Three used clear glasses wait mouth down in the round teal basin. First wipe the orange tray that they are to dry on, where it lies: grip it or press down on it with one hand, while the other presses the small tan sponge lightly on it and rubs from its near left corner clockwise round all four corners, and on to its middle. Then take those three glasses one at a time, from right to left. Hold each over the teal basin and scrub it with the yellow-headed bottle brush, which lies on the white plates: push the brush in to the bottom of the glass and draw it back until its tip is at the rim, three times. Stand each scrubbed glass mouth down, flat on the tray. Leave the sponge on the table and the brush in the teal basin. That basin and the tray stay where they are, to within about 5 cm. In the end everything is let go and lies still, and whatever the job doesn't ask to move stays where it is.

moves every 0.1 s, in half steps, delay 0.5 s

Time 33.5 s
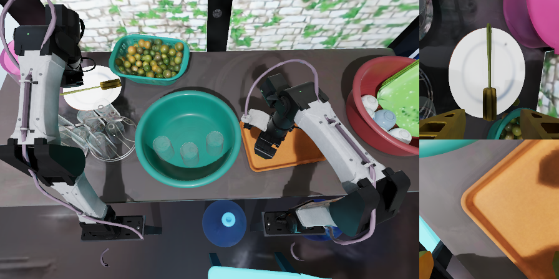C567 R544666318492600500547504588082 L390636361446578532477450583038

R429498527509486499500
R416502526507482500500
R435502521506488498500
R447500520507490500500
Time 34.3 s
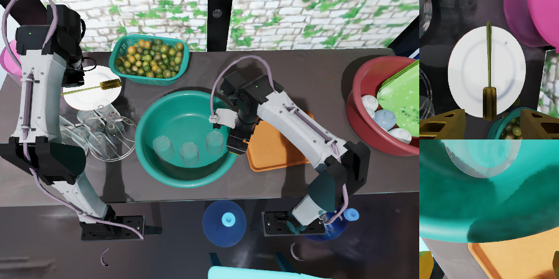C567 R522669322492600498530504595082 L390636362447578532477450584038

R467496515507494500500
R471494514507494500500
R471494514507494500500
R473494513507494500500
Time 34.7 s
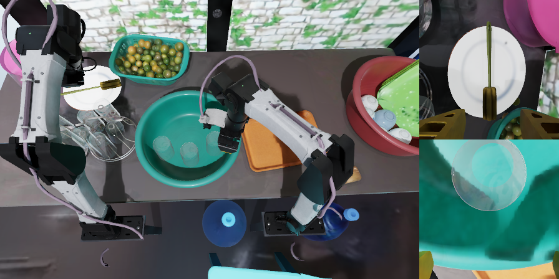C567 R516670324492600498525504597082 L390636362447578532477450583038

R472496511507494500500
R478494510507494500500
R482492509507496500500
R488490510507496500500
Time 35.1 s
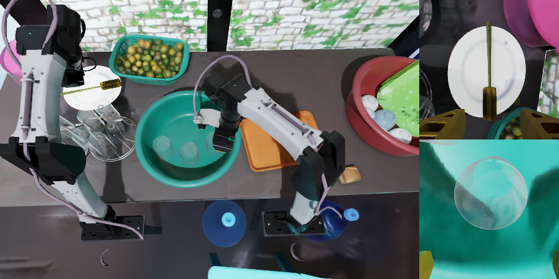C567 R512671325492600498523504597082 L390636362447578532477450583038

R488490510507496500500
R488492510507496500500
R489492509507496500500
R493494507506498498500
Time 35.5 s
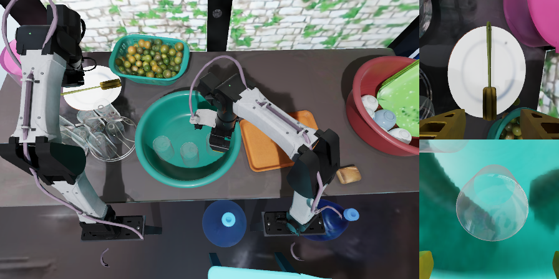C567 R509672325492600498521504598082 L390636362447578532477450583038

R496496505
R498498504
hold
hold
